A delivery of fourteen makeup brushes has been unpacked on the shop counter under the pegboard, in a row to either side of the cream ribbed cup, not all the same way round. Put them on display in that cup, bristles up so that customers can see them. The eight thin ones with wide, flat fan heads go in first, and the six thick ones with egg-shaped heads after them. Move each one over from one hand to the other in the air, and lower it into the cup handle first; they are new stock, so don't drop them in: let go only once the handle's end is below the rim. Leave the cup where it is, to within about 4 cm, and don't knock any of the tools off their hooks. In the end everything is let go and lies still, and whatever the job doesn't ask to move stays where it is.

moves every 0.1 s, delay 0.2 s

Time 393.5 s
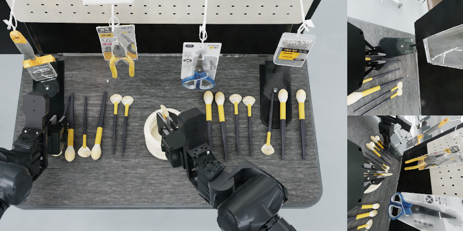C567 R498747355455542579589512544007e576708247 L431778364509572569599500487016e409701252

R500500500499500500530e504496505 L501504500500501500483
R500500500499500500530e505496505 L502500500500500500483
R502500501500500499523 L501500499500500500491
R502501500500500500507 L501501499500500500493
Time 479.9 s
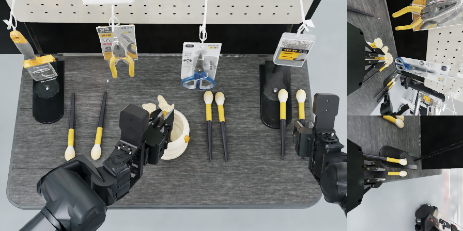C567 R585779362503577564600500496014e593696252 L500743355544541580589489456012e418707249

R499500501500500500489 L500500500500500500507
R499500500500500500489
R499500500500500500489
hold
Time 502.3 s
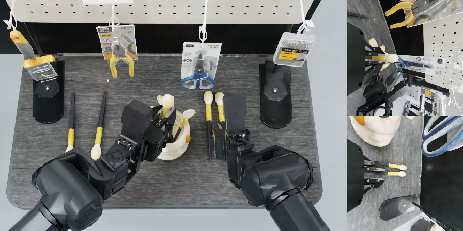C567 R535777360495576564600500508023e573704254 L500740355547543577586496449013e417706251

R499506499
R499501500500501500476 L500500500500500500525
R500499501501501500476e505497503 L500500500500500500525
R500500500501500500486e506497503 L500500500500500500521
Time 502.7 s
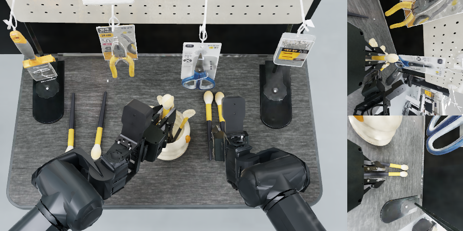C567 R535779359496577564600500507014e573704255 L500740355547543577586496449016e417706251

R503500500500499499489 L500500500500500500506
R502500500500500500489
R500500500500500501489
hold
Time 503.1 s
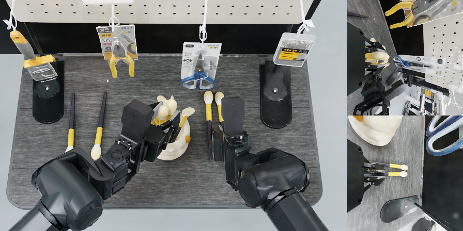C567 R535779359496577564600500507012e573703255 L500740355547543577586496449036e417706251

hold
hold
hold
R500487492 L498495496
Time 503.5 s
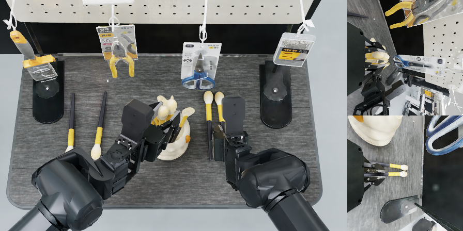C567 R535779359495577564600500507012e575703254 L500740355547543577586496449036e417706250

R499475484501500501490 L496490493
R499480489 L495492495
R498484484504499502490 L495492495
R496480477506499504490 L495490493499500500500
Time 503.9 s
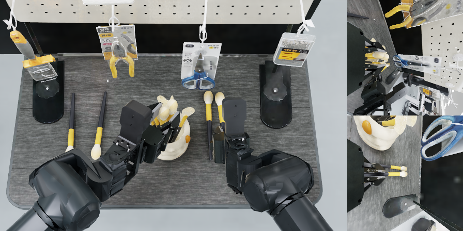C567 R535772356494576565600501507012e579704250 L500737353548543577586496449036e415705250

R494477471507498505490 L495487492
R497487480504499503490 L496492495
R496487481505499503490 L497492494498501499500
R494479478508498505490 L497489493497502499500
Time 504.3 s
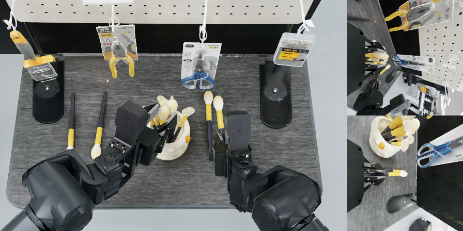C567 R532765347490570571599505510012e586706241 L498733351548543576586495449036e413705249

R492476473509497506490 L496484494498502499500
R495486480505498504490 L498489496
R492484484507498505490 L499488497498501499500
R488474485512498507490 L501486494495502498500
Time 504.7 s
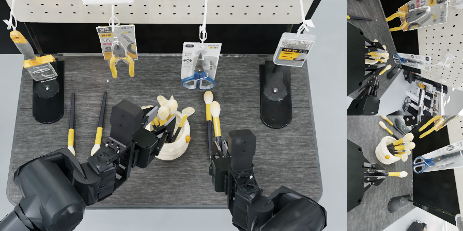C567 R529755339482560578598511514012e592707231 L498729347551546573584491447036e410703249

R488478484510497506490 L499485497497502498500
R485480487510496507490 L500484497497502498500
R483474492514496509490 L501484494494503498500
R480472492516495511490 L501479494494504497500
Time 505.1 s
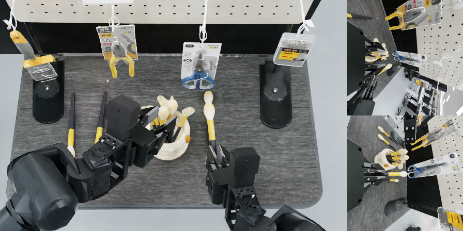C567 R525746335475546585597517519012e594707225 L499725344554549568582485445036e409702250

R480474493516495510490 L501478495495504496500
R480475495515496510490 L501478494494504496500
R479475495515496511490 L502477493493504497500
R479474496515496510490 L502475494494504497500
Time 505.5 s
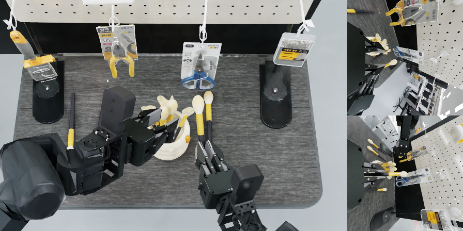C567 R516731333463515592591526532012e592709220 L500716340562553557577473442036e409700254

R479475496515496510490 L503475494494504496500
R481475496515496510490 L501478495494503496500e506497511
R483479497513497509490 L501480495494503497500
R490489499507498504490 L501488498496501498500
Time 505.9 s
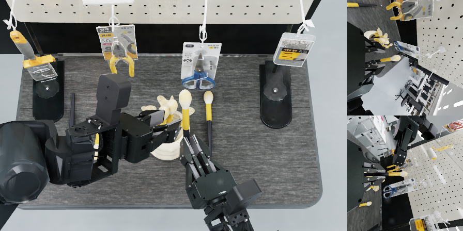C567 R508720332458489590585529544012e586712219 L502708336568555548571463440036e410698257

R496497500 L499494503
hold
hold
hold
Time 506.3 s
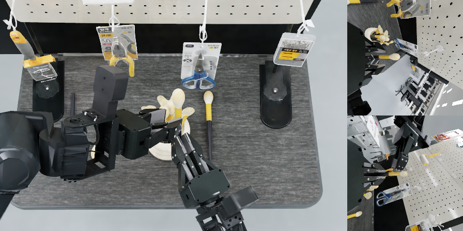C567 R507718332457485589584530546012e583713219 L502705336569555547571461441036e412698259

hold
L504505504
L508510507
L510511506
L509509505
L507507504
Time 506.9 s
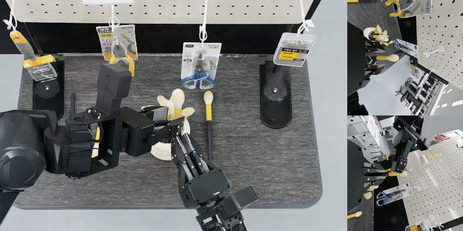C567 R507718332457485589584529546012e583713219 L504708338569555547571461441036e413698260

L506506503
L505506504
L505506504
L505505503
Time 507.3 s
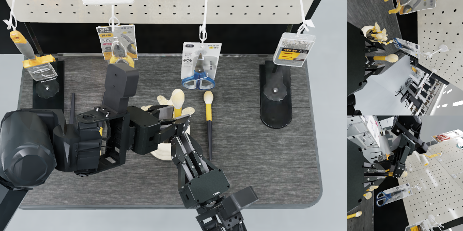C567 R507718332457485589584529546012e583713219 L506711340569555547571461441036e415698261

L504503501500501500463
L503502501500501500463
L501502501501500500475
L500501501501500500488
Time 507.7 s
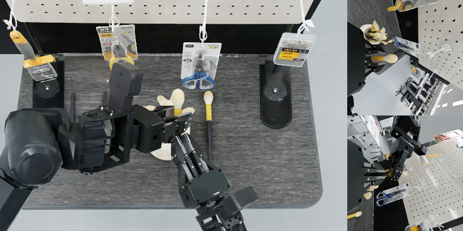C567 R507719332457485589584529546012e583713219 L507712340570555546570461441013e416699261

L500502500500499501488
L499502500500499501488
hold
hold
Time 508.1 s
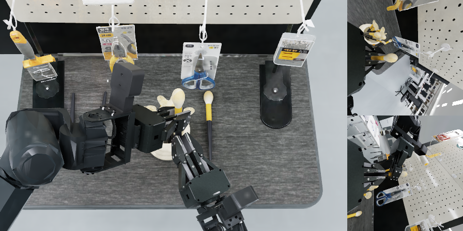C567 R507719332457485589584529546012e583713219 L508712340569555547571461441013e416699261

R500500497500500501514
R501500496500500501513
R511503487499500500510 L498501503502498501490
R521506480 L498499504505497501490
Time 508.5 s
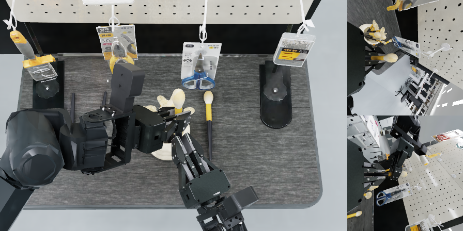C567 R507718331457484589584530546021e584712218 L507712341569555547571462441013e416699261

R527517488493503496500 L498499505508495501490
R527526499487504493500 L497499505510494502490
R522527510485505491500 L496500505510493502490
R518526517485505490500 L496499506511493502490
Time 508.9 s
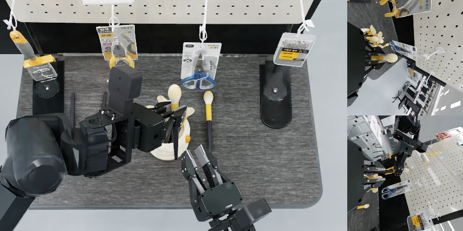C567 R515724326459495591586530541023e590710215 L505712344563551558576470443013e415700258

R514524521485505490500 L496500506511493502490
R515522522485505490500 L497500505511493502490
R514522522485505491500 L497501505511492502490
R515521523486505491500 L497501505511492502490
